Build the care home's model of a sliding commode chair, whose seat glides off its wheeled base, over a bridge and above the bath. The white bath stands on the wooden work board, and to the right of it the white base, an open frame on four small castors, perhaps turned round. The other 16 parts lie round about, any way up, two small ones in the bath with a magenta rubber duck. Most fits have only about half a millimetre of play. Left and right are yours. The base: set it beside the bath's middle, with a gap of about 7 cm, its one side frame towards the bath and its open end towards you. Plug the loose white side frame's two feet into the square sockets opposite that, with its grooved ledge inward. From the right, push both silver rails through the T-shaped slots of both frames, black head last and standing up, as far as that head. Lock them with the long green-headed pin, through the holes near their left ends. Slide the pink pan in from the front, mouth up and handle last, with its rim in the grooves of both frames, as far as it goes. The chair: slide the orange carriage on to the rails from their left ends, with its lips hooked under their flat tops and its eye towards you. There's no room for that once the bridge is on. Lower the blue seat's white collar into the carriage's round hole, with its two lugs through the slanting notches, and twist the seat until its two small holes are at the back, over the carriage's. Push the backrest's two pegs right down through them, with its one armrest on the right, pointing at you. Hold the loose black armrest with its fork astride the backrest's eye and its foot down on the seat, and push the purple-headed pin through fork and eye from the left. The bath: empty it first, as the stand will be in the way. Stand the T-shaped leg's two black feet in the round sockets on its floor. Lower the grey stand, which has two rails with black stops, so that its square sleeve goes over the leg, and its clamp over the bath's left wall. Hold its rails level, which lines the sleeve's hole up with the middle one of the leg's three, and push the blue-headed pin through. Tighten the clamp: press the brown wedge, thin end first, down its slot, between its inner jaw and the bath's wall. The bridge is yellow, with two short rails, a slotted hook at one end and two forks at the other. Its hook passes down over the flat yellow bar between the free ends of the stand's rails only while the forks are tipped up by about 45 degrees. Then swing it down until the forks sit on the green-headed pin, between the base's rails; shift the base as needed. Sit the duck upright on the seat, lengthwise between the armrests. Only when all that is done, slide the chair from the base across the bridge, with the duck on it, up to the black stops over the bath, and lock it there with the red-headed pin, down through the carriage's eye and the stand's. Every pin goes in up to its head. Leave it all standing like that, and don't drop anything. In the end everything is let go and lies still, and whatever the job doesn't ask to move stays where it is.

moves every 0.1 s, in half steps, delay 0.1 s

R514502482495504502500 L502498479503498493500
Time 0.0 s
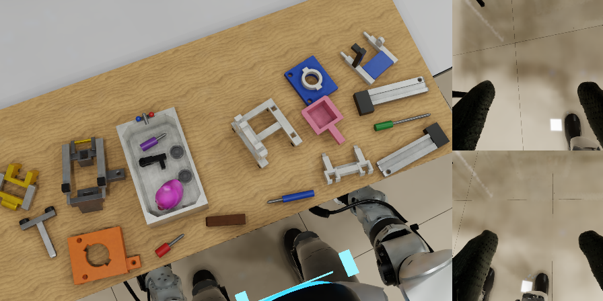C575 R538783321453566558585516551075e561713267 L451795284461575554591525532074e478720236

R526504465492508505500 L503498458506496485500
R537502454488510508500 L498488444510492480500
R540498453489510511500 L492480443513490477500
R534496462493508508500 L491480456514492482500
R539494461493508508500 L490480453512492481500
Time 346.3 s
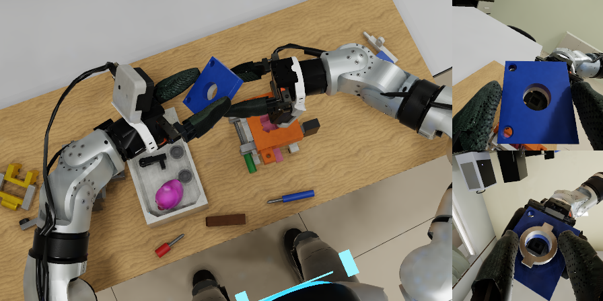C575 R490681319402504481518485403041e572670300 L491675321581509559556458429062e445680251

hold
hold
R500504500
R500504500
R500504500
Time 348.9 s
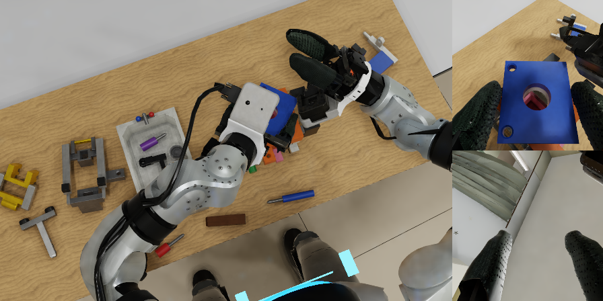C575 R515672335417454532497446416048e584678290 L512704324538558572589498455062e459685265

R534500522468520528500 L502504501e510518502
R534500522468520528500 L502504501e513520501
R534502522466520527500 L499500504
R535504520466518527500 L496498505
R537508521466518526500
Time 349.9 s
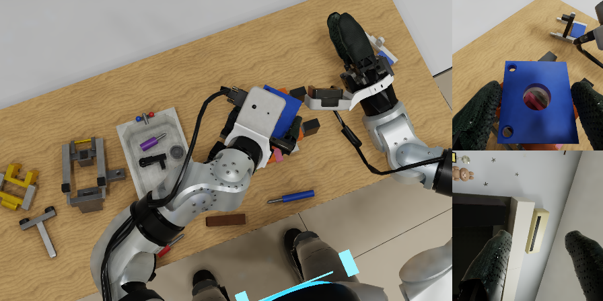C575 R532674346454457578504411454048e588683285 L513704323537558573589500455062e461688266

R535518514465514525500
R536522512465514525500 L497498503
R534524511462512526500
R532524510462510526500
R533524509464510527500
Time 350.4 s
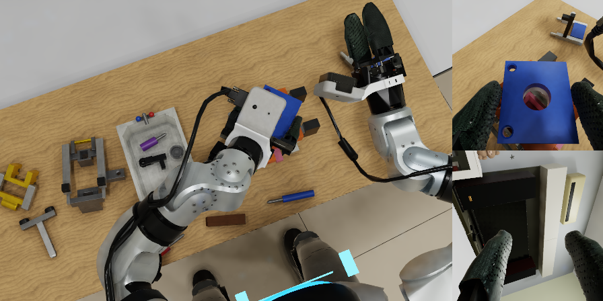C575 R540678350471474592518404479048e589685283 L513704324537558573589500455062e462690266

R532526506464508527500
R530526505464508527500 Le510510502
R528526505464506527500 Le512512502
R527528502464506527500
R527528502464506527500 L497496501
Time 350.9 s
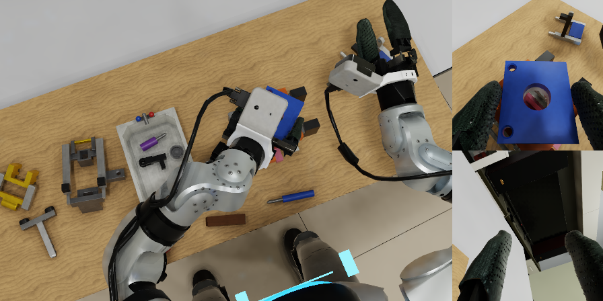C575 R547684353481496598538407503048e590686281 L514705323537558573589500455062e464691266

R524530499463504529500
R522530498463502529500
R521530495465500529500
R519528495467500530500
R519530495467500530500
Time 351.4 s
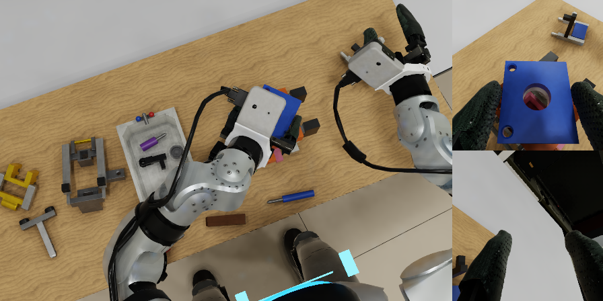C575 R552689353482519596558423526048e590688279 L513705324536558573590500455062e464692266

R516530493465498529500
R514530491467496530500 Le510508502
R511530487466494532500 Le510510502
R508528486468494533500
R506522485468492533500 L492500503
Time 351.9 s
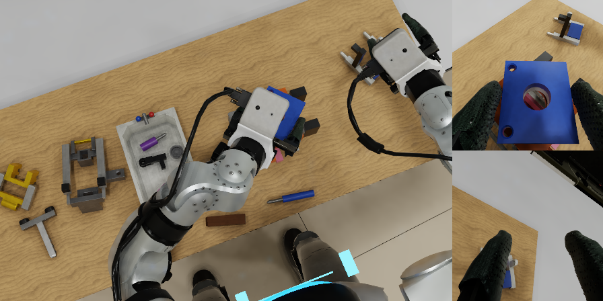C575 R554694351472537589573448545048e591689277 L514704323538558573589499454062e465693266

R503522482470490533500 L495502502
R501522481470488533500 L497502501
R495516479474486533500 L495502502
R493512480478486530500 L497502501
R494510483483490521500 L497502501
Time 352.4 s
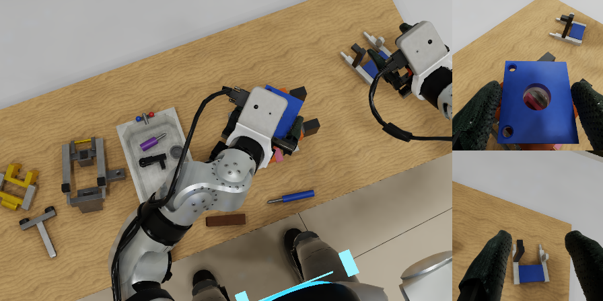C575 R553697348454544577578479559048e591690276 L514704323537557573589500455062e465693266

R495508485485490518500 L497502501
R494508483485488518500 L497502501
R492510482484488519500 L497502501
R495506485490492513500 L497502501
R499508491493496506500 L497502501e506508500
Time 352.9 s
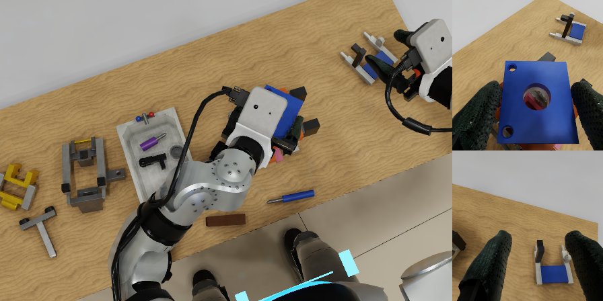C575 R551696345441543568575498566048e591690275 L514704323537557573589500455062e465693266

R500510494 L497502501e506508500
R501512496 L497502501
R501510496 L495500502
R501510496
R501510496
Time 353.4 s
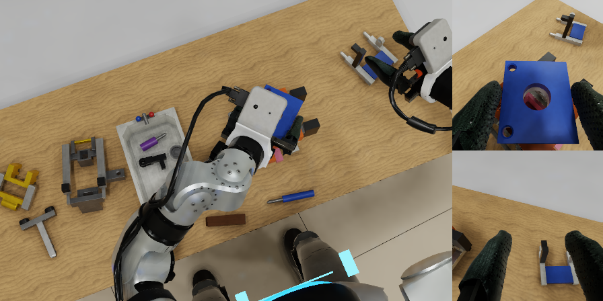C575 R551696344439542567574501567048e591690275 L513704324537557573589500455062e466694266

R501510496
R501510496
R501510496
R501508496
R501508496
R499506497
R499506497
R499506497
R501504498
R501504498
R501504498
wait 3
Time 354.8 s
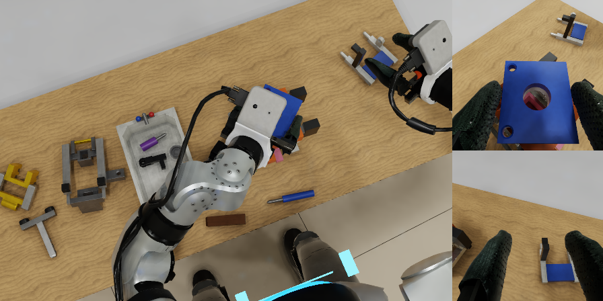C575 R551697344439543567574501567048e592690275 L513704324537557573589500455062e466694266

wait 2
L500504500
L497506501499502502490
L497506501
L497506501
L500504500
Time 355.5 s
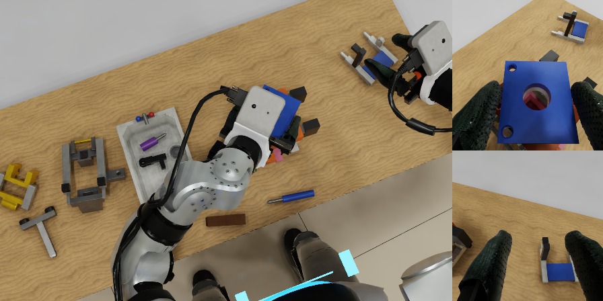C575 R551697344439544566574501567048e592690275 L513705324537558573589500455062e466694266

hold
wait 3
L503498499
L504498500
L505498498
hold
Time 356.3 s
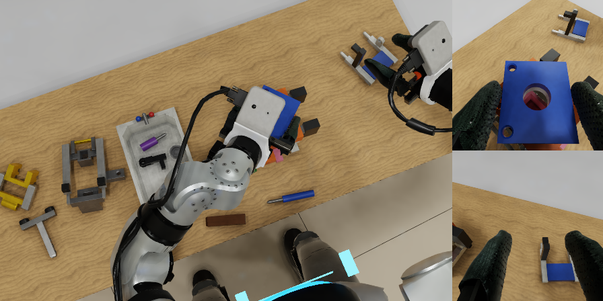C575 R551697344439544566574501567048e592690275 L513706324536558573589501455062e466694266

L503498499
L505498498
L505498498
L503498499
L505498498
L505498498
L504498500
L505498498
L503498497
L503498499
L505498498
L507498498
L508498497
L508498497
L508498497
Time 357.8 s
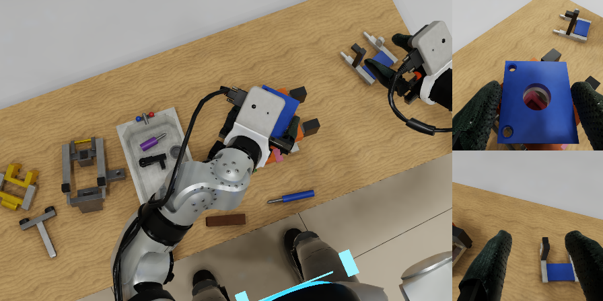C575 R551697344439544566574501567048e592690275 L513706324536558573589501455062e466694266

L508498497
L508498497
L505498498
L503498499
L503498499
L503498499
hold
hold
hold
L500498500
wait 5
L500500500
L500504500
L500506500
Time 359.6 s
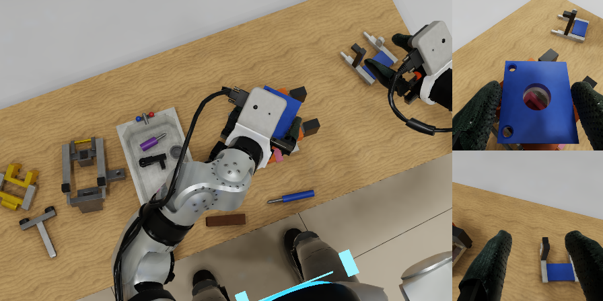C575 R551697344439544566574501567048e592690275 L513706324537558573589501454062e466694266

L500510500
L500512500
L500510500
L498510499
L498510499
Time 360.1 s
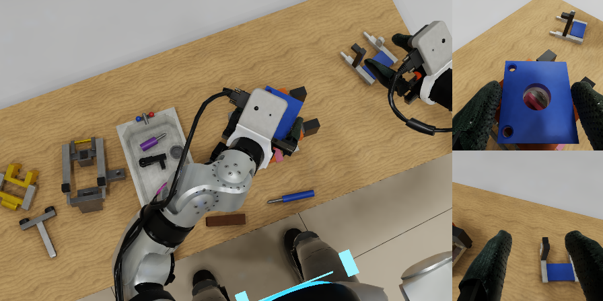C575 R551697344439544566574501567048e592690275 L514706324537557573589500454062e466694266

L498510499
L498510499
L498510499
L496510499
L496510499
L496510499
L498510499
L498510499
L498510499
L496510499
L496506499
L496502499
L498498499
L498494499
L497496501
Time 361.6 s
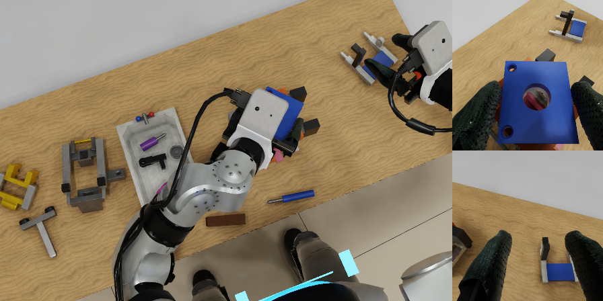C575 R551697344439544566574501567048e592690275 L514706323537558573589501454062e466694266

L497498501
hold
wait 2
L495500502
L495500502502498501490
L495500502
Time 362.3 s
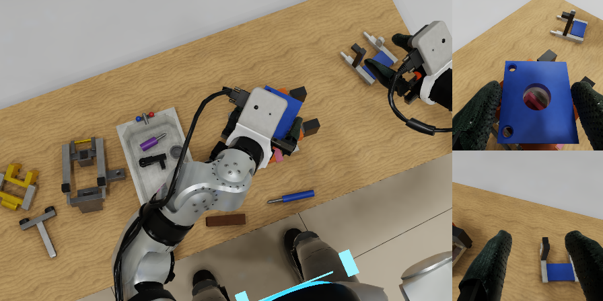C575 R551697344439544566574501567048e592690275 L514705324537558573589501454062e466694266

L495500502
L496500500
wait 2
L497504501
L497506501
L497508501
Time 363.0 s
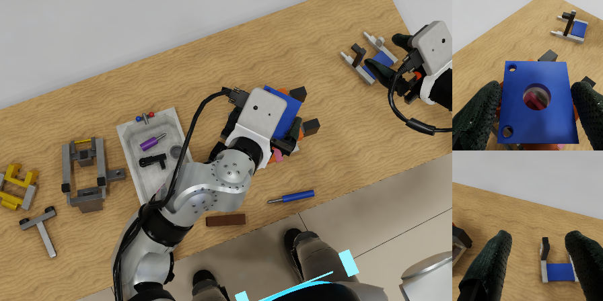C575 R551697344439544566574501567048e592690275 L513705324537558573589501454062e466694266

L497510501
L500510500
L500512500
L500508500
L500506500
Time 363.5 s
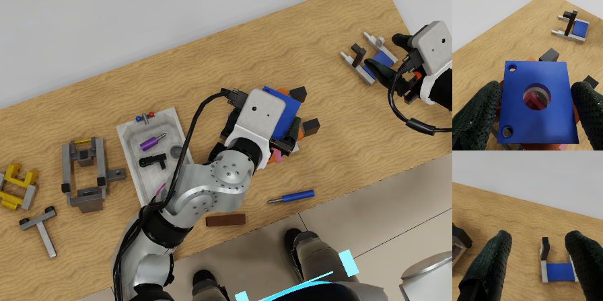C575 R551697344439544566574501567048e592690275 L513706324537557573589501455062e466695265

L498504499
L498504499
hold
L500504500
L498504499
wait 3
L500504500
L500506500
L499508502
L499508502
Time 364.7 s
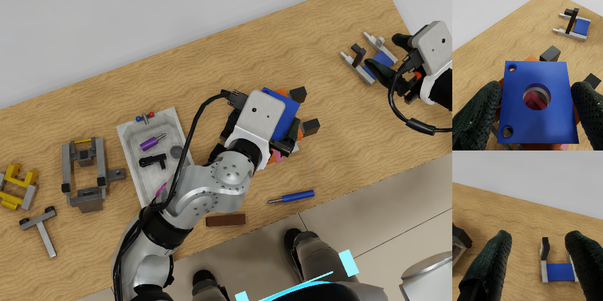C575 R551697344439544566574501567048e592690275 L513707324536557573589501455062e466695265

L499508502
L499508502
L499506502
L500506500
L500504500
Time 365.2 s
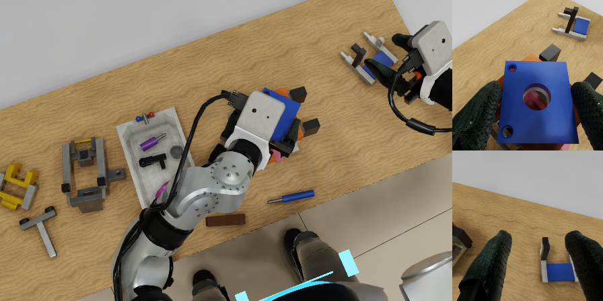C575 R551697344439544566574501567048e592690275 L513708324537557573589501454062e465696264

L498504499
L498506499
L498506499
L498504499
L500504500
L498506499
L498506499
L500504500
L498506499
L498506499
L500504500497514501490
L502504501497526501490
L502504501497534503490
L502504501499534502490
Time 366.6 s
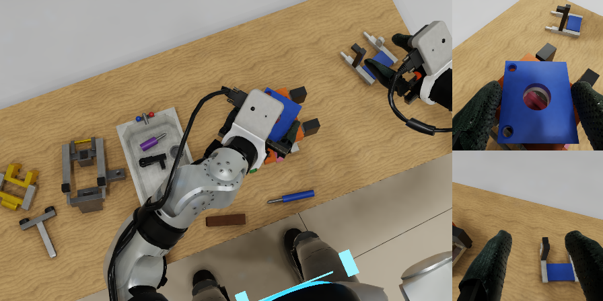C575 R551697344439544566574501567048e592690275 L514708324544557569584501446062e463693264

L500504500499534502490
L500504500499534502490
L500506500499536502490
L499506502499536502490
L499504502499536502490
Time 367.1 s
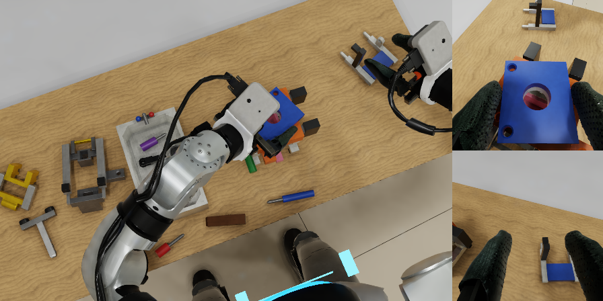C575 R551697344439544566574501567048e592690275 L514708323561557555566501425062e459687265

L497506501497534501490
L496506500497534501490
L496506500499534502490
L495506502499534502490
L495504502499534502490
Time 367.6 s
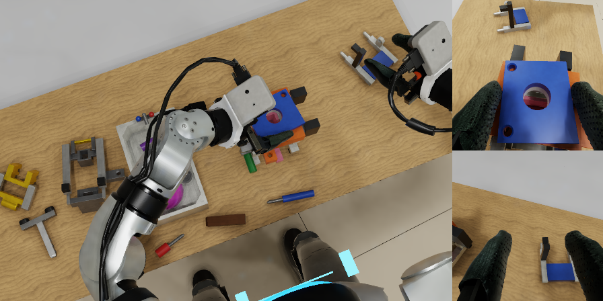C575 R551697344439544566574501567048e592690275 L515708323574557535542501409062e459682267

L492506503499520502490
L492506503499506502490
L496504500
L495504502
L495504502
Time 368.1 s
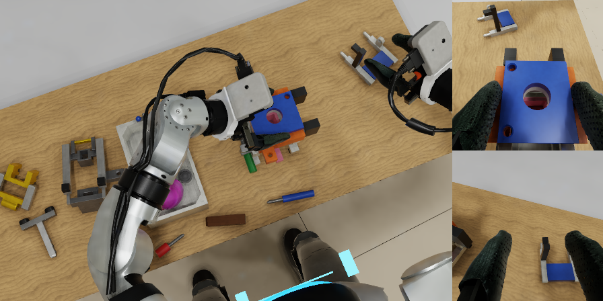C575 R551697344439544566574501567048e592690275 L515708323578557526530502405062e462681269

L495504502
L495504502
L495504502
L495504502
L495504502
L495504502
L495504502
L497504503
L497504501
hold
hold
L497504501
L497504501
L497504501
L497502501
L497502501
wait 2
R500500500500500500484 L497502501499500502514
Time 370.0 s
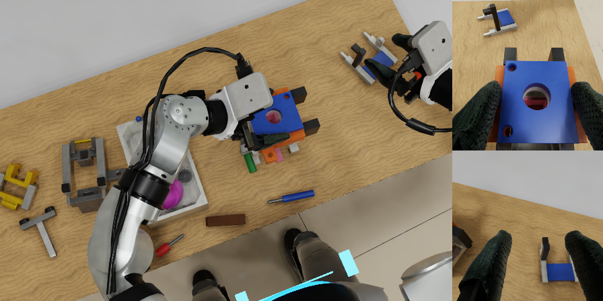C575 R551697344439544566574501567048e592690275 L515708323578557525530501405062e462681269

R500500500500500500484 L498502499499500502513
R500500500500500500491 L498502499500500500511
L504496500
L504496500
L503496499
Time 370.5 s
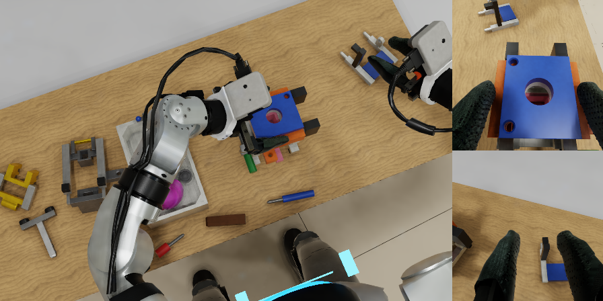C575 R551697344439544566574501567033e592690275 L514709323577559526531501405073e462680269

L504496500
L504496500
L504496500
L495488496
L488482493
L484476492
L487470490504504495500
R503512499507498498500 L496470494505504493500
R508526497514498497500 L506472496507506494500
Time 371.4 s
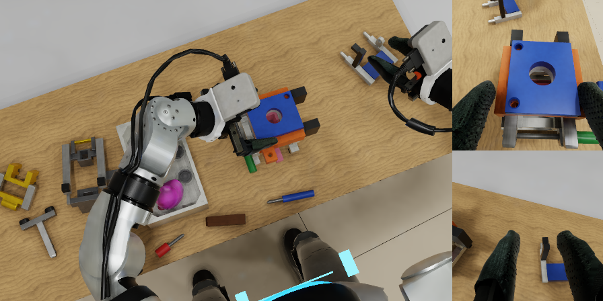C575 R551698344439543567574501567033e592691274 L509709322575560526533500406073e460680267

R508546501519498495500 L511476498507506494500
R505556508524498492500 L511478500506504496500
R507568516514498492500 L508478501506504496500
R508572518501498492500 L508478501506504496500
R507566516493500495500 L508478501507504494500
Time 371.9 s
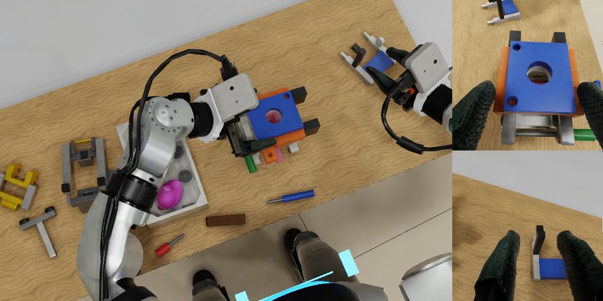C575 R553709345440538571574491567033e591696268 L509708322576560526533500405073e459679267

R503556514486500497500 L508480501507504494500
R502546511481500499500 L508480501507504494500
R500538511481500499500 L508480501506504496500
R502534507483500500500 L508480501504502495500
R501520503489500500500 L508482501504502495500
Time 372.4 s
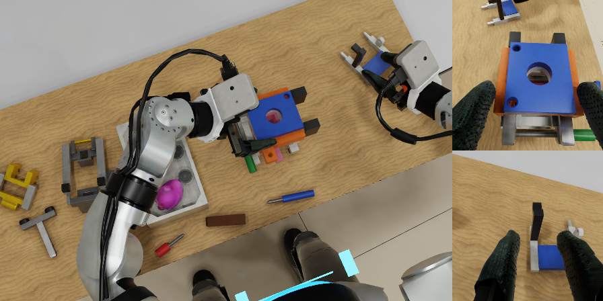C575 R554720348441546566574497567033e588697272 L509708322576560526532500405073e459679267

R499516504492500499500 L508480501505504493500
R496514505 L508480501507504494500
R495514507 L508480501507504494500
R495516507496500500500 L508480501506504496500
R493514508 L508480501506504496500
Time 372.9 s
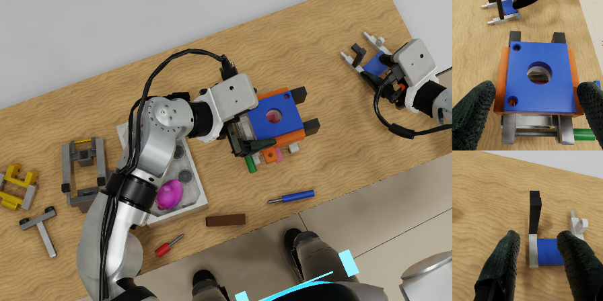C575 R555724349442550564574500567033e587697274 L509708322576560526532500405073e459679267

R493512506 L508480501507504494500
R495506502 L508480501507504494500
R493502502 L508480501507504494500
R493498502 L508482501504502495500
R493498502 L508482501504502495500
